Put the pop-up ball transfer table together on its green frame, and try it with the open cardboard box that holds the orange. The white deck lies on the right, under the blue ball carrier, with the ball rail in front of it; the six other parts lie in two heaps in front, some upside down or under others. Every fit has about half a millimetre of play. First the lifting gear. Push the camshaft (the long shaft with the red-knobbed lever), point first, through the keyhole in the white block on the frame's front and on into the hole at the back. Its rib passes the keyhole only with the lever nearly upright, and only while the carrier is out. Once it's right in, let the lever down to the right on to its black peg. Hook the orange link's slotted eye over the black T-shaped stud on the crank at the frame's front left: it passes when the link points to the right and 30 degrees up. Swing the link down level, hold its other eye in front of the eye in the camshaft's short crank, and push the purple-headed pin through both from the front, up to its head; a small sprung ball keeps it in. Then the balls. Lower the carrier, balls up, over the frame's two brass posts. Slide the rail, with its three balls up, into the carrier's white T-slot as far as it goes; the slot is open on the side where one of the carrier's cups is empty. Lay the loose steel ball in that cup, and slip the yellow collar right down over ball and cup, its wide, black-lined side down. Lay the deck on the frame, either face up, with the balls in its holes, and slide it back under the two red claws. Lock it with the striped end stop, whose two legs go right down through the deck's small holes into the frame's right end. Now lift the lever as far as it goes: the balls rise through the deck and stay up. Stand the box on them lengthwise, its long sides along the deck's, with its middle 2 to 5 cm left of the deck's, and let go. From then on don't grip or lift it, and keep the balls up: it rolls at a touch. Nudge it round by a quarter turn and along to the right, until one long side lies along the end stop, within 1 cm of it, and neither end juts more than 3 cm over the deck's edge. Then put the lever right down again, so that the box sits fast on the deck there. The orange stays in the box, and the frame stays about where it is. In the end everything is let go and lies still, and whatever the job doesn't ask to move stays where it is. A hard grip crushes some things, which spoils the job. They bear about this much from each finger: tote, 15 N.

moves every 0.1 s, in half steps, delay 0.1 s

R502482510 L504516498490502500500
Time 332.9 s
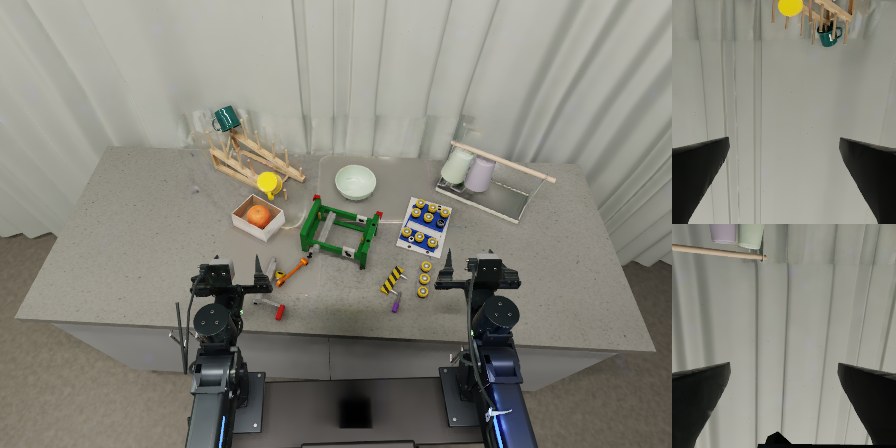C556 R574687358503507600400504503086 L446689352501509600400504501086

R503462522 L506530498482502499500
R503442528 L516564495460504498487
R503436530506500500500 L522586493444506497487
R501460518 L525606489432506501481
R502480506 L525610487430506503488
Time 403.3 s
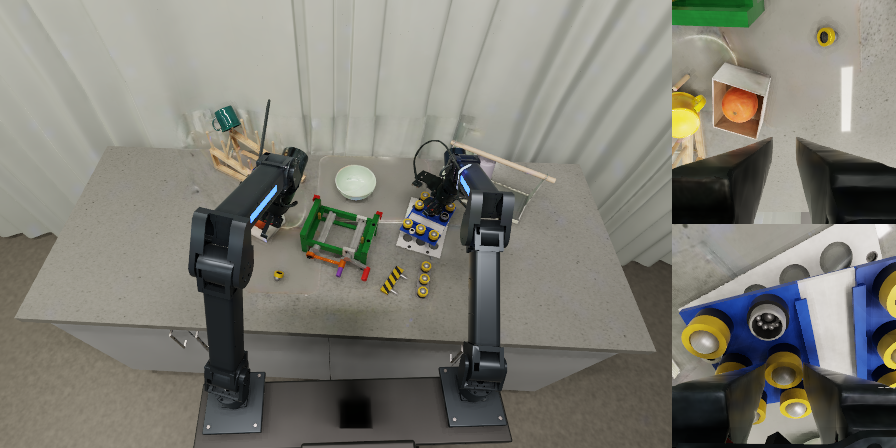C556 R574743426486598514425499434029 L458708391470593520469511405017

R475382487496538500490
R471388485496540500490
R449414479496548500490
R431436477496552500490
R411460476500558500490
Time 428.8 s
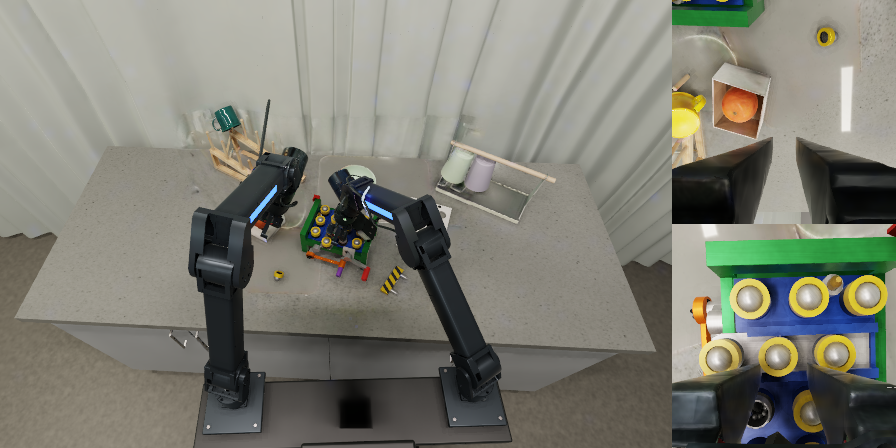C556 R498745407473595512534498594036 L458708391470593520469511405017

R480502507500494510500
R480502507500494510500
R478504507500494510500
R478504507500494508500
R478504505500494508500
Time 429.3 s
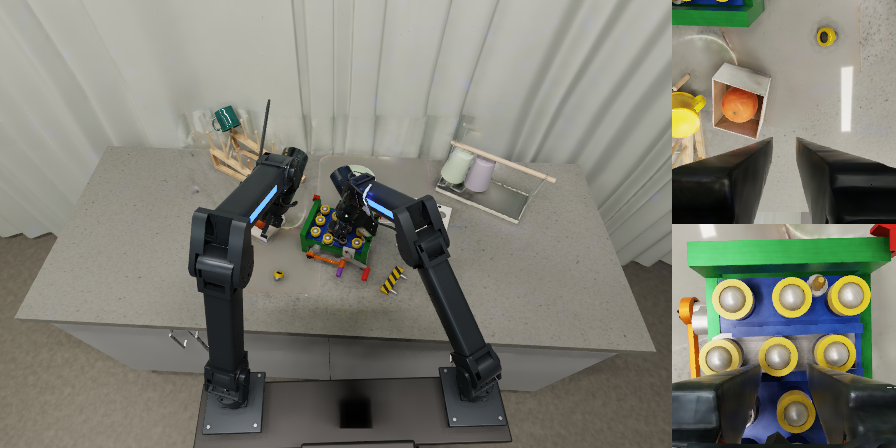C556 R500745410473595513534497594036 L458708391470593520469511405017

R480502507500494510500
R480502507500494510500
R478504507500494510500
R478504507498494508500
R480504509500494508500
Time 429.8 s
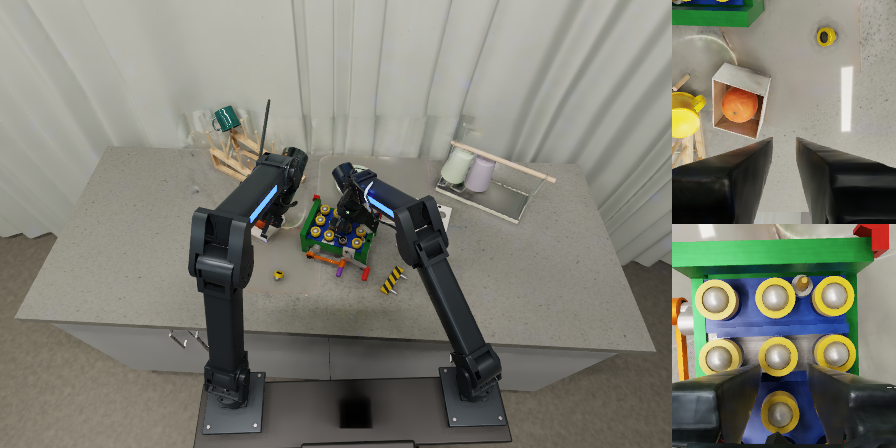C556 R500745412473595512534498594035 L458708391470593520469511405017

R480504509502494510500
R479504511504496510500
R481504513504496510500
R481504513504496510500
R481504513506498510500
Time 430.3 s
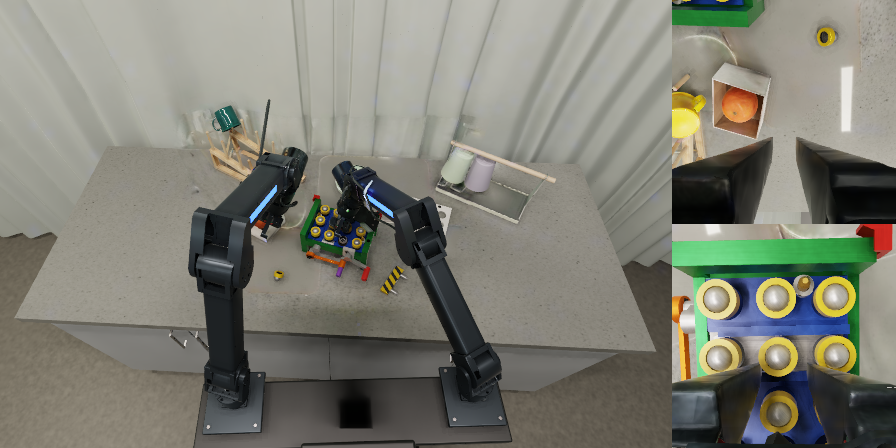C556 R500745412473596509533500595036 L458708391470593520469511405017

R481504513506498508500
R481504515506498508500
R481504513506498508500
R481504513506498508500
R481504513506498508500
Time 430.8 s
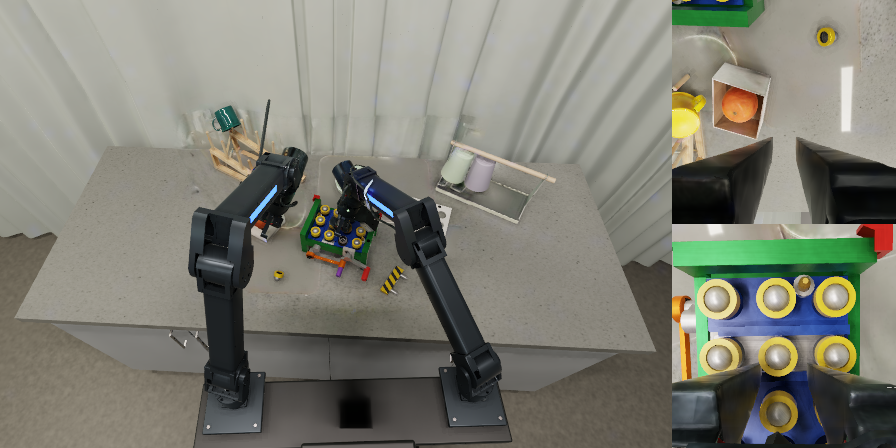C556 R500745412472596509532501595036 L458708391470593520469511405017

R481504513506498508500
R480504509506498508500 L500510496500508498500
R480504505506498508500 L498520492498518494500
R482490499506498508500 L499542486500538490500
R486478493506498508500 L499556482505552486500
R502458492504498508500 L501566482511564485504
R510438490502496510500 L501568486517570487500
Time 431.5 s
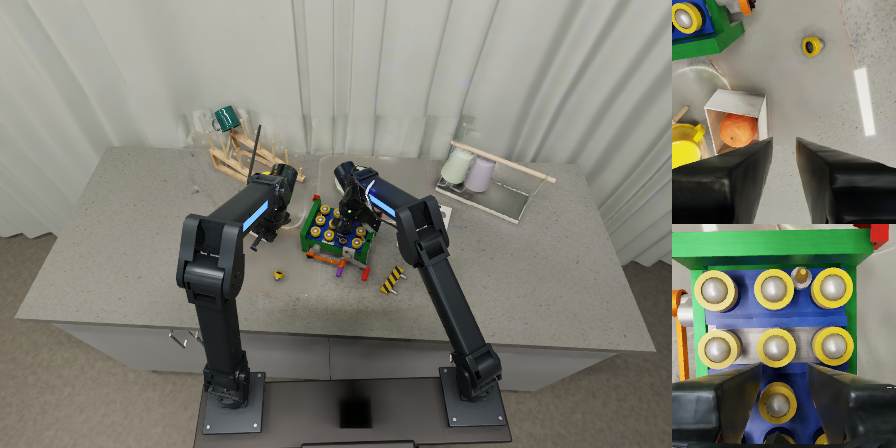C556 R503743412474596511534498594036 L456720384484595525445513417018

R536436492501494512500 L503566488522574491505
R561444491500492510500 L502564490526576493500
R578452494497492512500 L502558492532574498500
R584452496499492512500 L502556494538572502500
R578454494499490512500 L504552496542570506500
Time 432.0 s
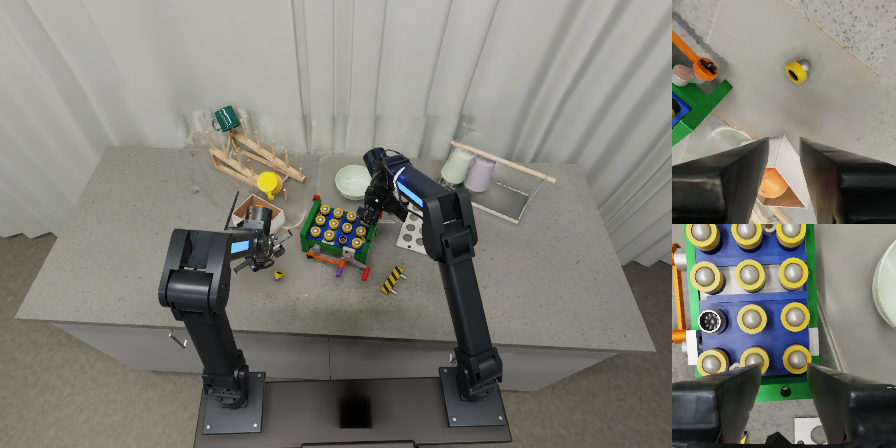C556 R526730412475596512536498593036 L454738376507590542412525460023

R572454496501490512500 L504550498546568510500
R544464494501490514500 L502548496547566514505
R522474495501490514500 L502546496549566518505
R488484495501490512500 L502542498553562521500
R470490497501492512500 L502538496555560523500
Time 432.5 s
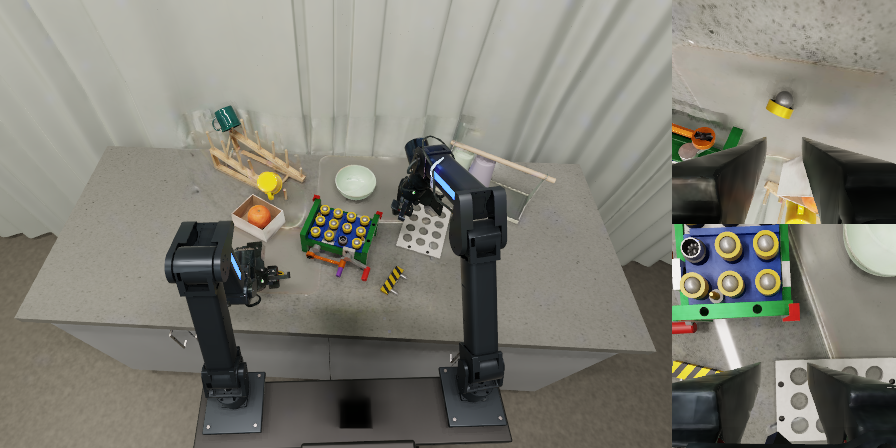C556 R543724412474596511535498594036 L453752371521579557402521507027

R464492498503492512500 L506528504549550522500
R464492500503492514500 L509522512543542520500
R464492502503492514500 L511510517529526511500
R464490502503492512500 L509502514518516505500
R472492503504494508500 L510494510510508500500
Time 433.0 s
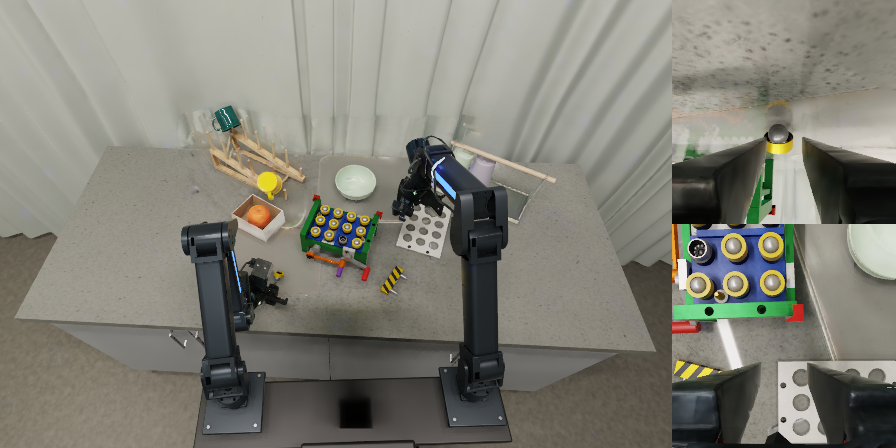C556 R541724411471595510533500594036 L453761372529565570408500539027

R484496503502498506500 L510496502506506498500
R494498502 L508494498504504498500
L508494498
L508494498
L508494498
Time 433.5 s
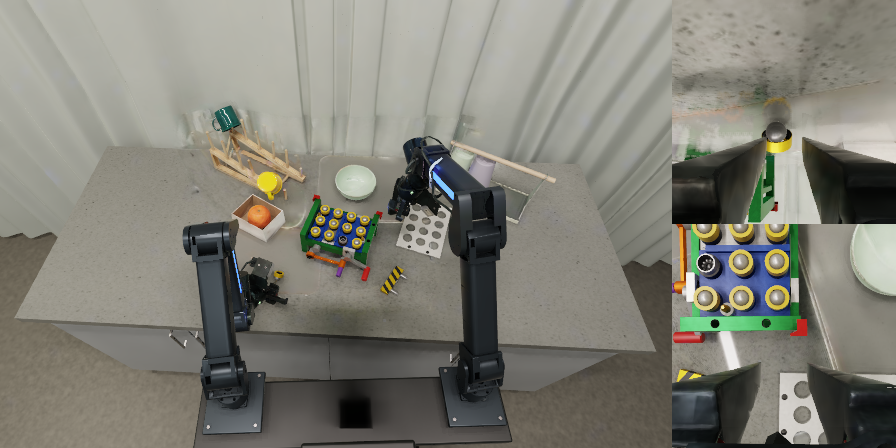C556 R539723412469594511532500595036 L453762372530565570408499539027

L508496498
L506498498
hold
hold
hold
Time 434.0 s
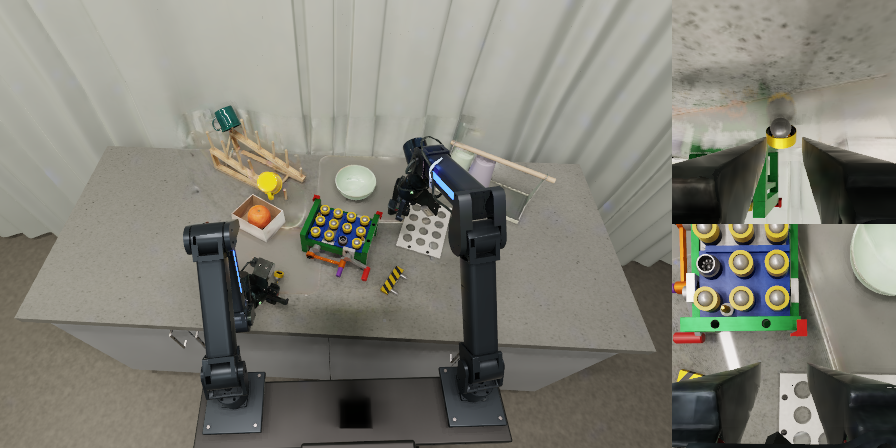C556 R538723412469594511532500595036 L454761372531563571409500541027

L504506504498502498500
L508512506
L510516506496500500500
L508516506
L504514510
L502514506
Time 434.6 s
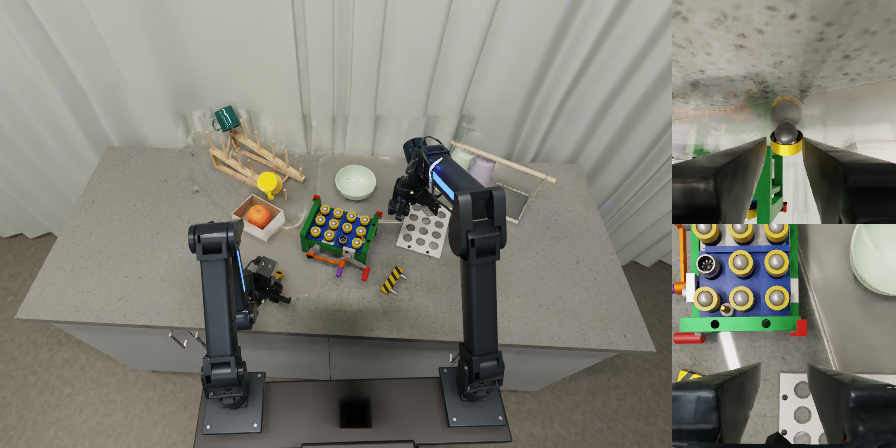C556 R538723412469594511532500595036 L456763374533563570409500542027

L502512506
L502512508
L500510506496498500473
L498506500496498500472
L496508494494498500474
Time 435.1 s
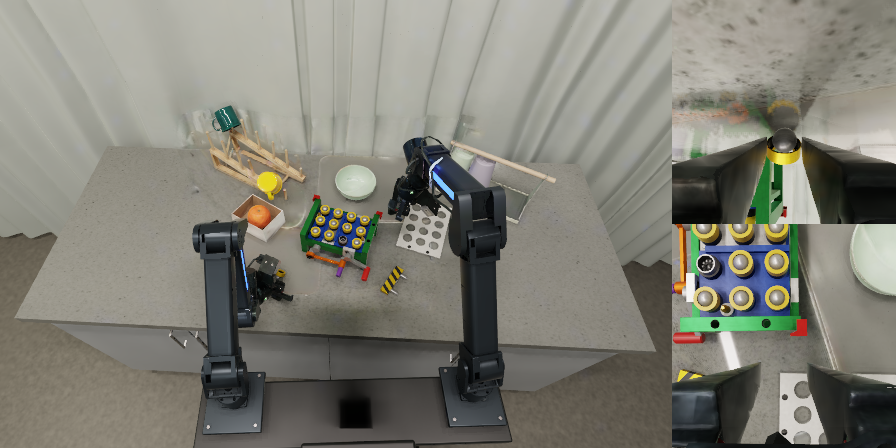C556 R539723412469594511532500595036 L457765377533563570410500543026

L494506494496498500474
L494506494496496500474
L494506494
L496506496
L496506496
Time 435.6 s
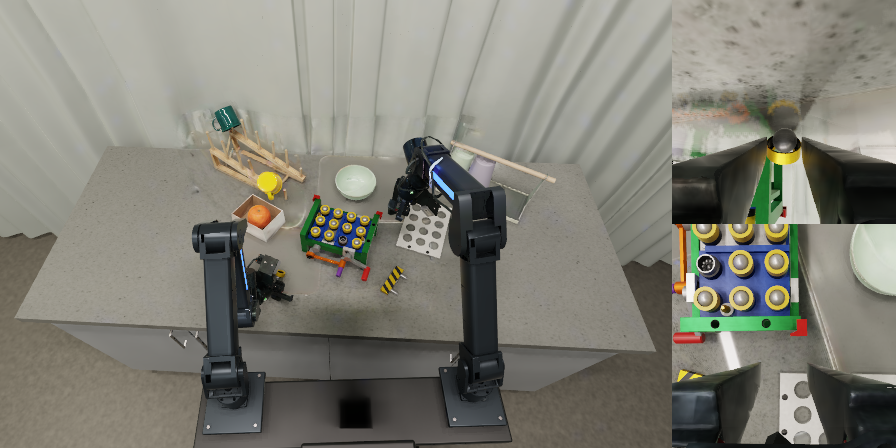C556 R539723412469594511532500595036 L457765376533563570409501542026

L496506496
L498506496
L496506498
L498504498
L498504496
L498504496
L498504498
L498504498
L498504498
L500504496
L500504496
L498504496498500500514
L498504496498500500507
L500504496498500500505
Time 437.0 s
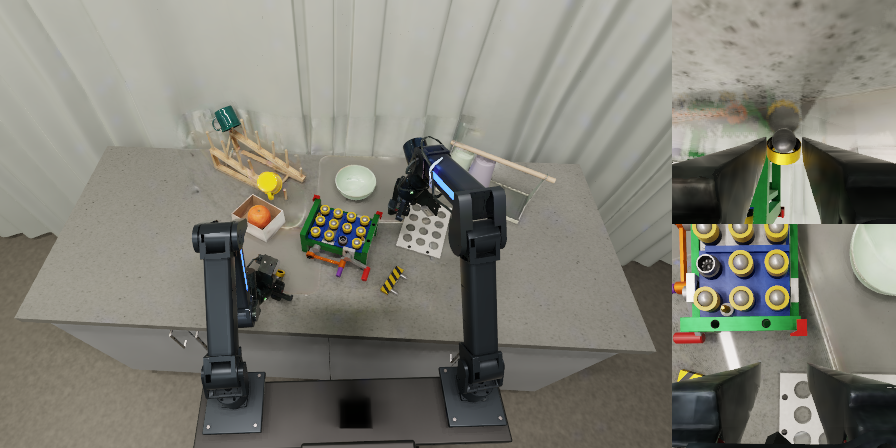C556 R539723412469594511532500595036 L457765376532564570409501541031

L504494506
L504494504
L504494504
L504494504
L504494506
L504494506
L504496504
L502496504
L502496504
L502496502
L500496502
L500496504
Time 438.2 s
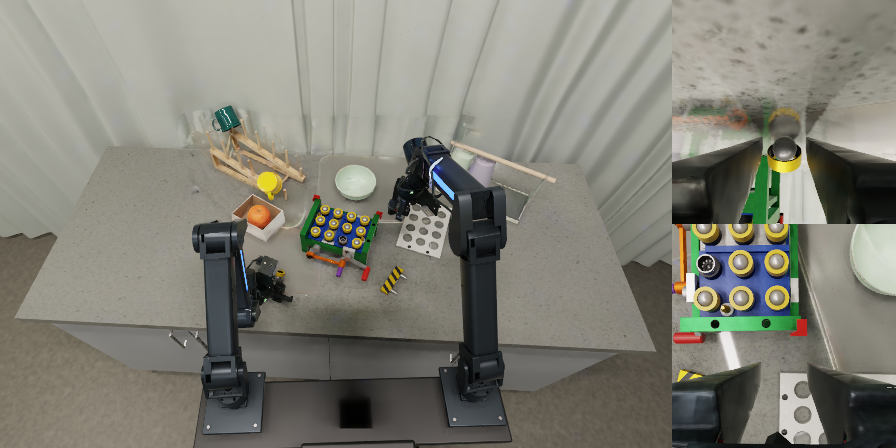C556 R539723412469594511532500595036 L457766375532565569409502541033

L500496504
hold
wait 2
L500500502
L502500502
L502500502500500500467
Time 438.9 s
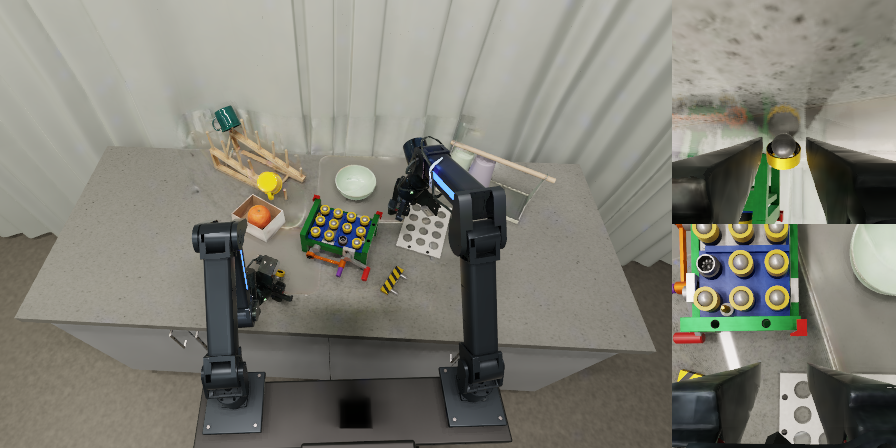C556 R539723412469594511532500595036 L457765376532564569409501541033

L500500500500500500467
L498502500498500500480
L500502500498500500483
L500502500500500500483
L498502498500500500483
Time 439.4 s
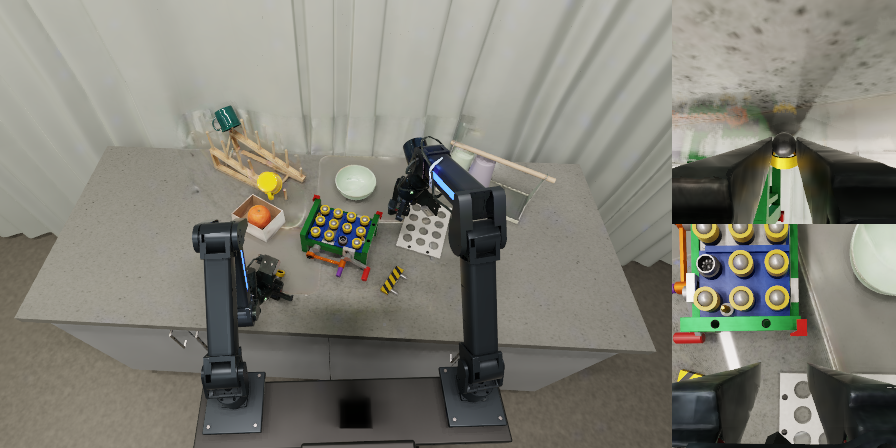C556 R539723412469594511532500595036 L457765376533564569409501541018

hold
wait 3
L498500496
L496500494
L495498486
L491496482
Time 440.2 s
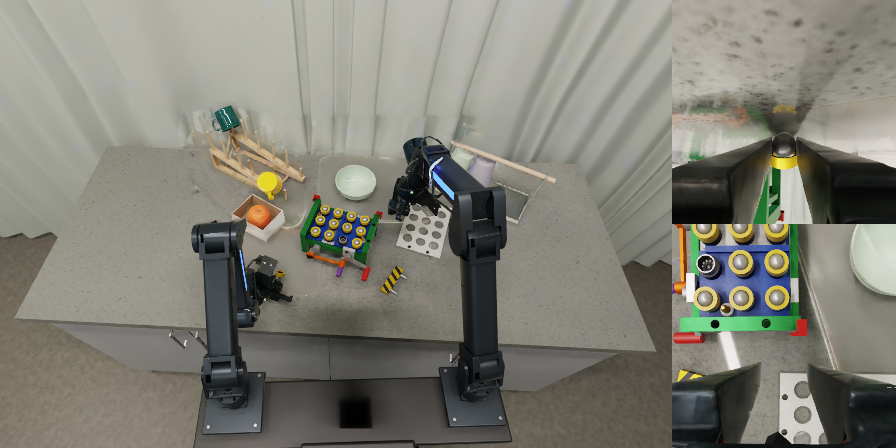C556 R539723412469594511532500595036 L456765375532565569409502541018

L491488482
L493478486
L500460496500500500490
L506448504
L531446516490494500490
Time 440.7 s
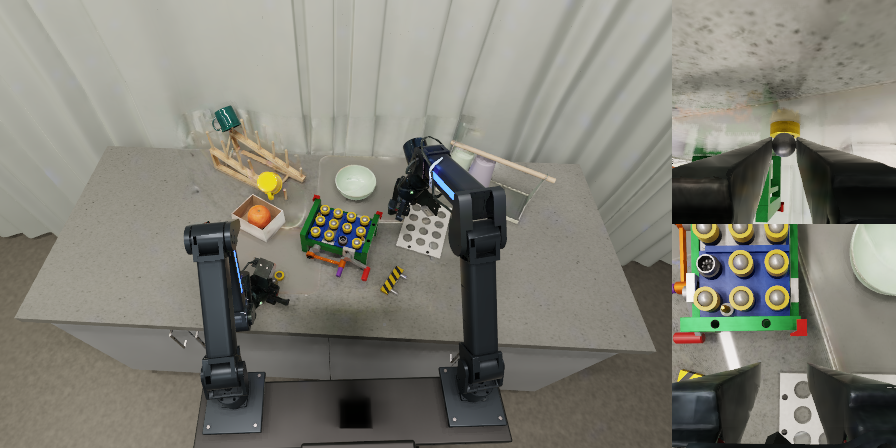C556 R539723412469594511532500595036 L455758372533564569409501542018

L555452523480488497490
L565464527474484497490
L557478523472482499490
L555482521472482501490
L539488514480486501490
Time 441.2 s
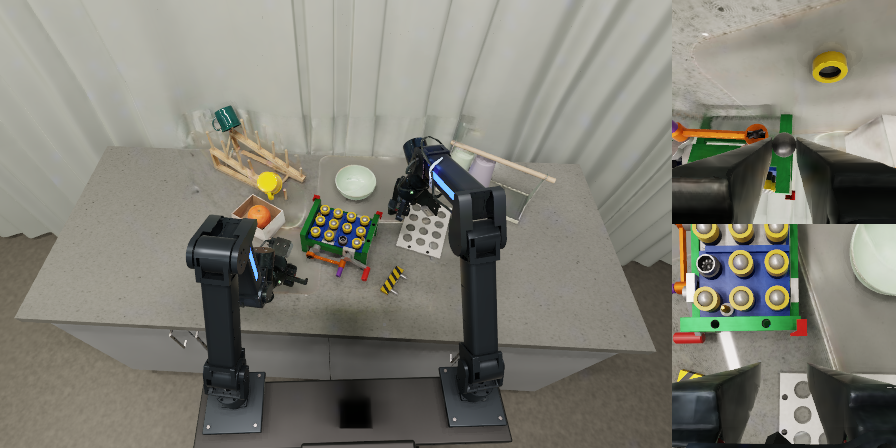C556 R539723412469594511532500595036 L469749378529573562407507536018

L539484516484484503490
L545480520484482505490
L559468531486482503490
L541478522488486503490
L537482520488484505490
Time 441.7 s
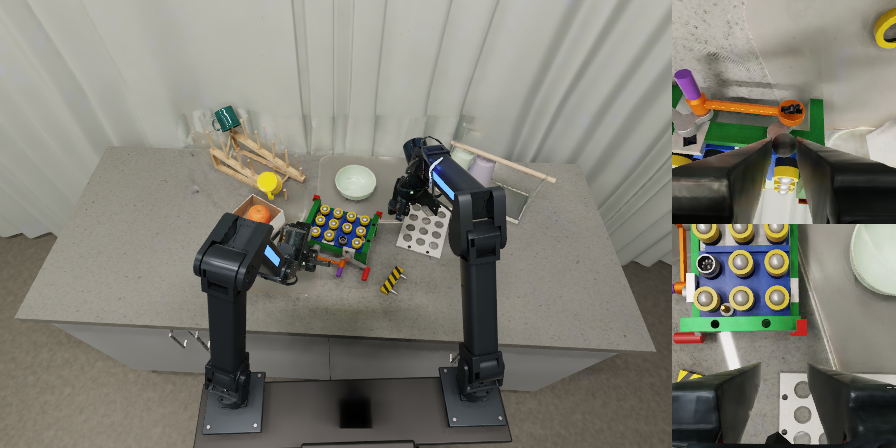C556 R539723412469594511532500595036 L482744384523580555404510525018

L545476524488484507490
L559470531490484508490
L539480518492486508490
L535484516494486510490
L537482522494484510490
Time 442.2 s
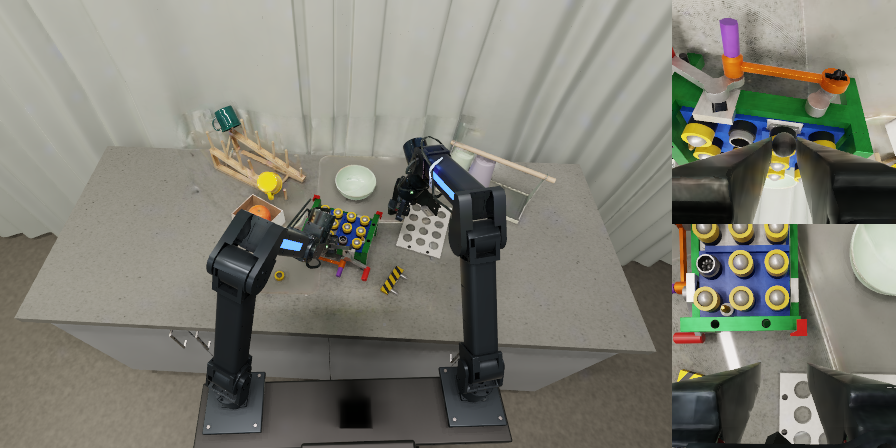C556 R539723412469594511532500595036 L493739390515585551402507517018

L543478524498486508490
L531482520498488508490
L515490513498490508490
L513496511498490508490
L515500511500492506490
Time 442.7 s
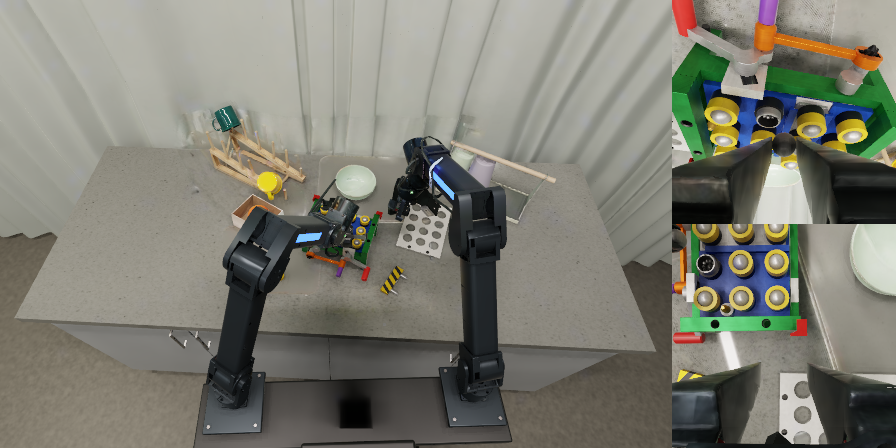C556 R539723412469594511532500595036 L501735394508586549401504511018

L515502511502494506490
L512500511502494506490
L509498512502494506490
L506498508502494504490
L500504504
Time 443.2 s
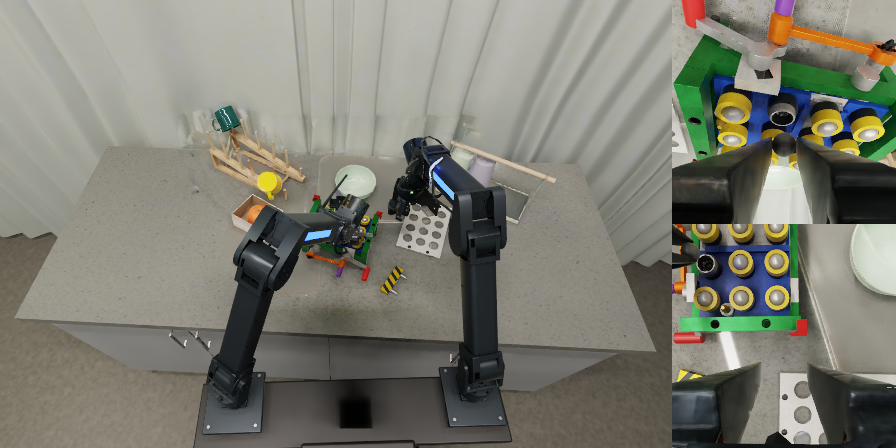C556 R539723412469594511532500595036 L505736396505587549400501508018

L498508504
L498508506
L498504506
L498500504
L498498504
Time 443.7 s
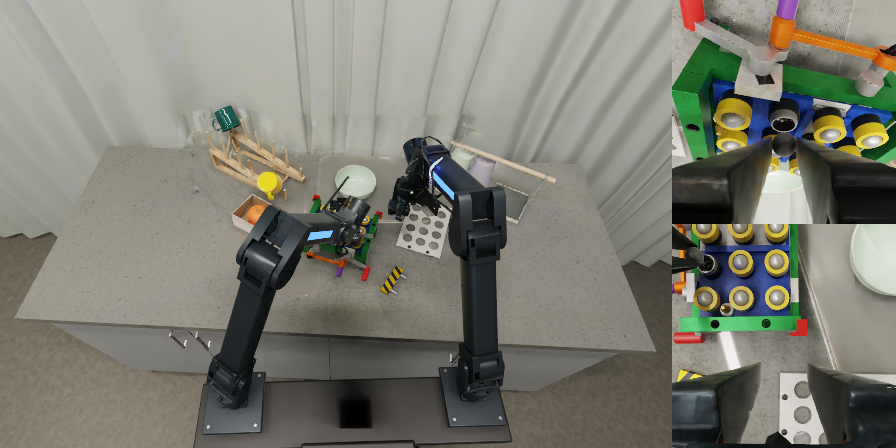C556 R539723412469594511532500595036 L505738396505587549400501507018

L498498504
L498496504
L498496506
L500496504
hold
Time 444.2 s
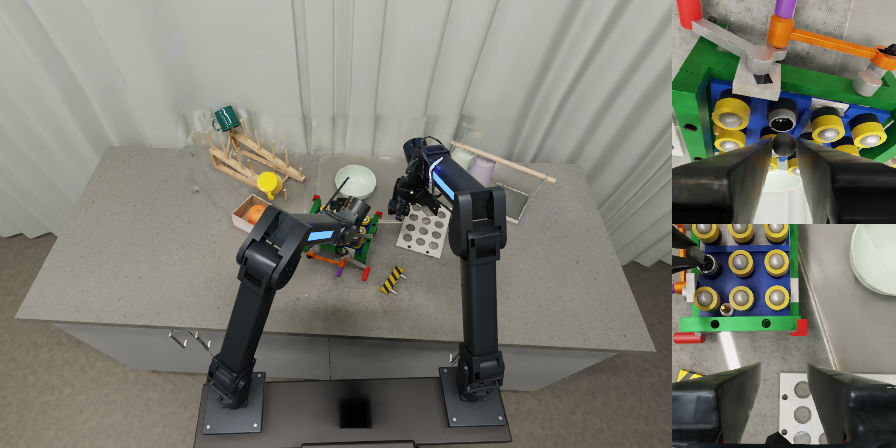C556 R539723412469594511532500595036 L505738396503587550400500506018

hold
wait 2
L500502500
L500506500
L500510500
L500512502
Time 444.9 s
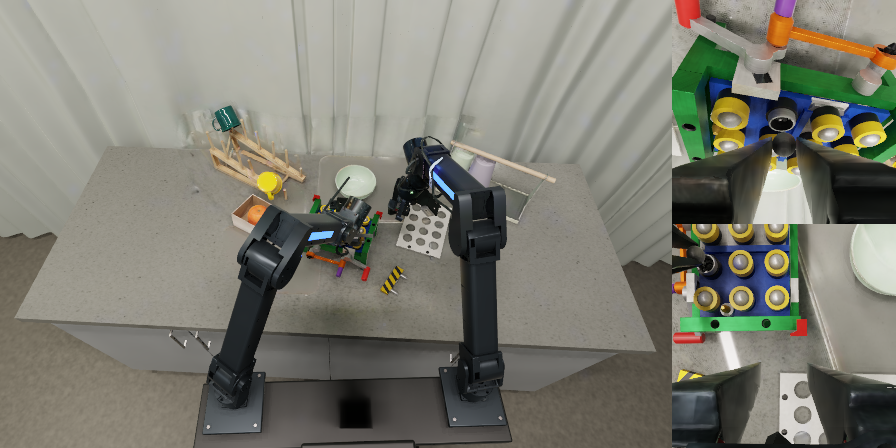C556 R539723412469594511532500595036 L505739396503587550400500506018

L500512502
L500514502
L500514502
L498512500
L498508500
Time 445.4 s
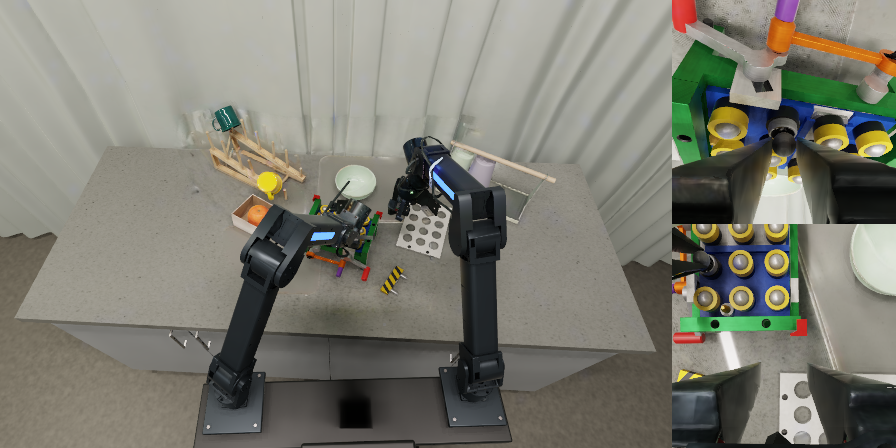C556 R539723412469594511532500595036 L505741397503587550400500506018

L500506502
L500504502
hold
hold
hold
hold
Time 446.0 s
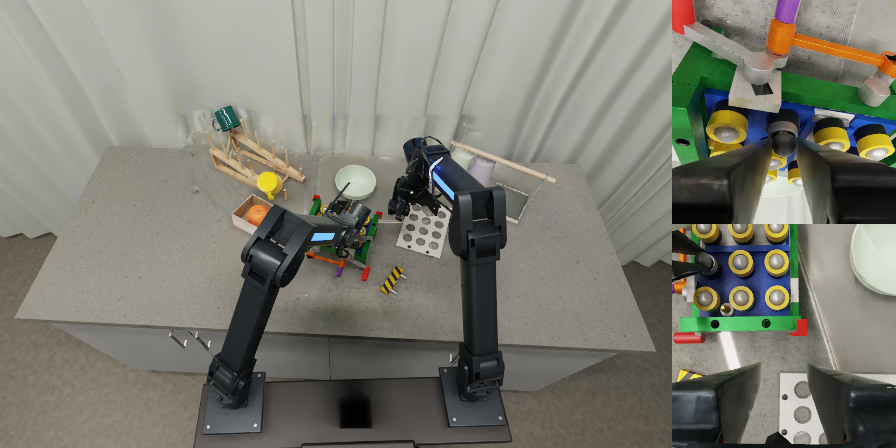C556 R539723412469594511532500595036 L505742397503587550400500506018

L498502500500500500514
L498502498500500500508
L498502498500500500505
hold
hold
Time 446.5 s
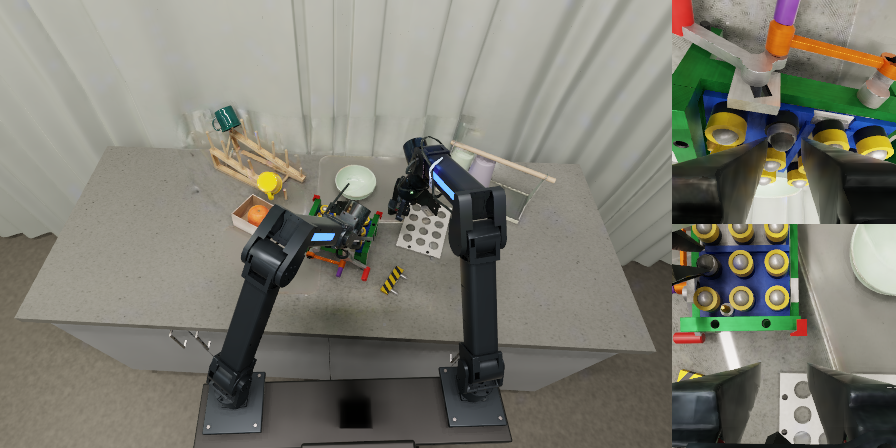C556 R539723412469594511532500595036 L505742397503586550400500506025

hold
L500490496
L500480490
L491468474498494500500
L486458461496490498500
L459472442490470494506
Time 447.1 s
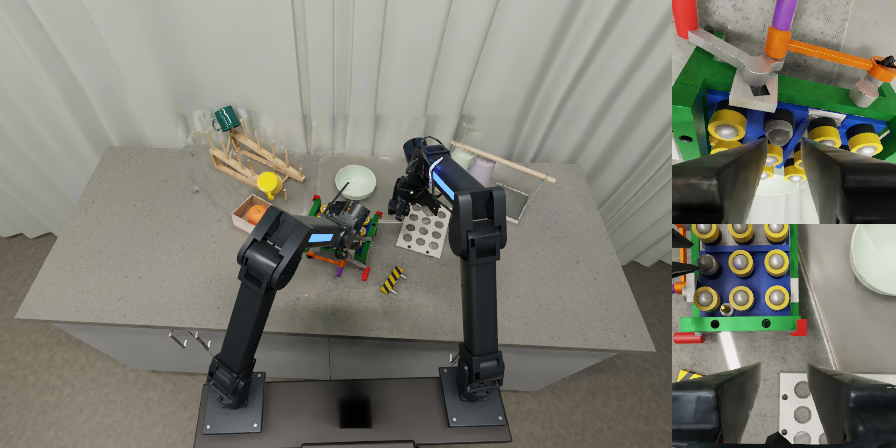C556 R539723412469594511532500595036 L504739394502587549400500504025

L435490429484454491506
L412510420480438491510
L402518419482430491507
L399530439484426491507
L398540461486424491500
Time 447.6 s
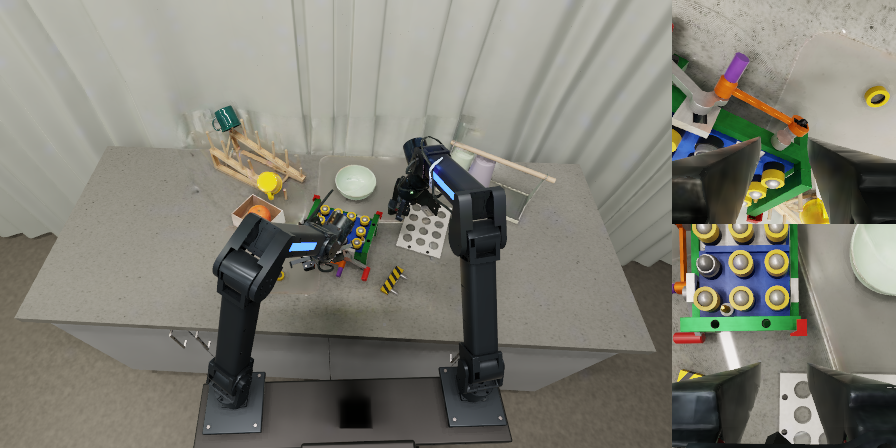C556 R539723412469594511532500595036 L485740375489593535409504459038

L396556491486422493500
L398570507484424493500
L411572512486434495500
L425564510490444496500
L456546506494464496500
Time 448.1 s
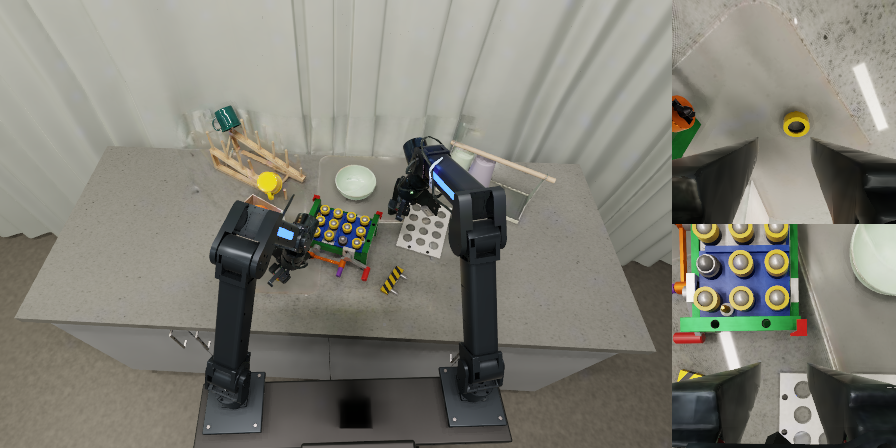C556 R539723412469594511532500595036 L464754376478596518441502419040

L476530503496480498500
L494512502498494500500
hold
hold
hold
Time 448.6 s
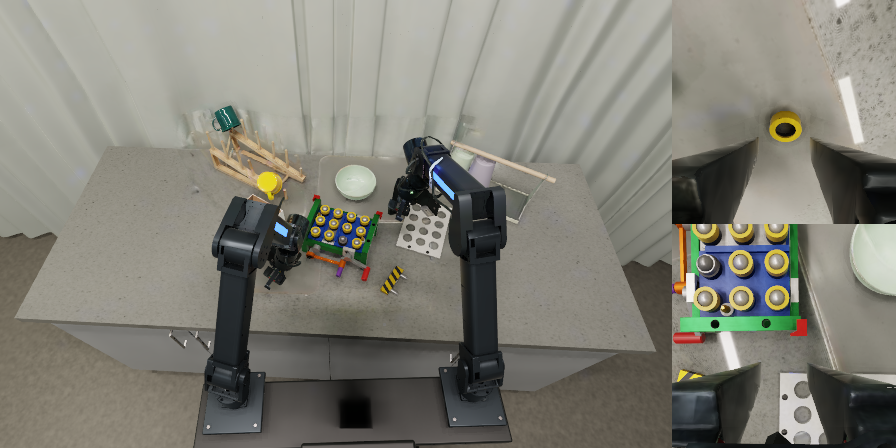C556 R539723412469594511532500595036 L459759377477596513452501412040

L500498496
hold
hold
hold
hold
hold
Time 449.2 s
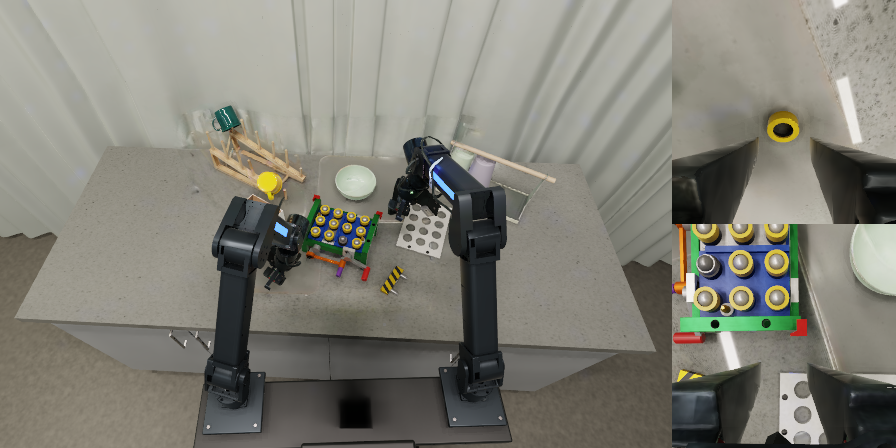C556 R539723412469594511532500595036 L459759377477597512452500412040

L498508502
L498518504
L498516504
L496516504
L494514504
L494518504502500498500
L494518504
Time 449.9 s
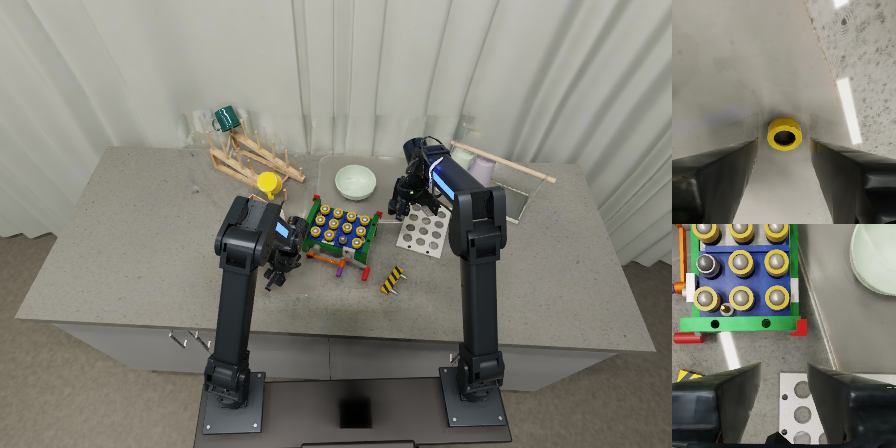C556 R539723412469594511532500595036 L459763378477597513453500412040

L496514502
L498512500
L498514500
L498512500498502500460
L498506500500502500460
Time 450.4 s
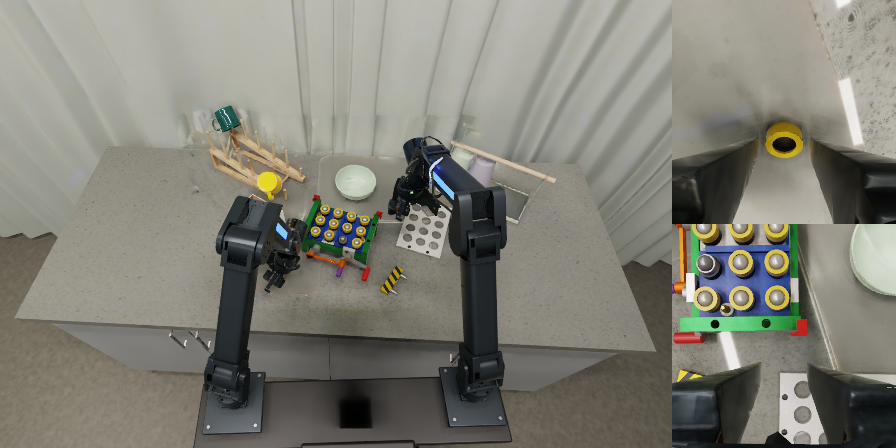C556 R539723412469594511532500595036 L458765378477597513453501412034

L500502502500502500472
L498502500500502500472
L498502500500502500472
hold
hold
hold
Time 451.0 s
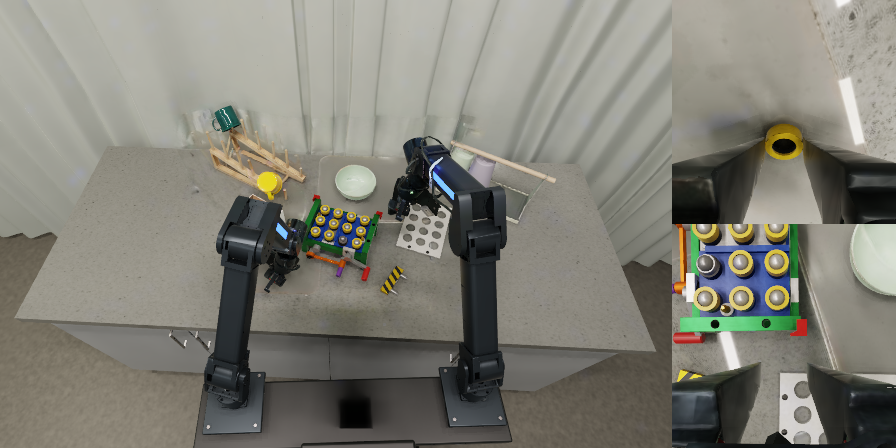C556 R539723412469594511532500595036 L458766378477597513451501413028

hold
L498494500
L498486500
L502466500
L508446502500504500490
L528430509498518498490
L547422516498530498490
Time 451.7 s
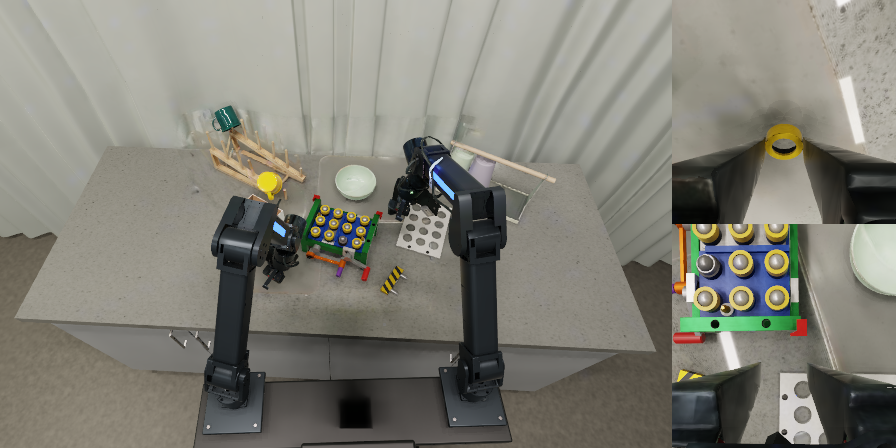C556 R539723412469594511532500595036 L458759378478597514450501413028

L573412524498546498490
L585408526496556500490
L591410526496562500490
L589416524496564500490
L595438529498568502490
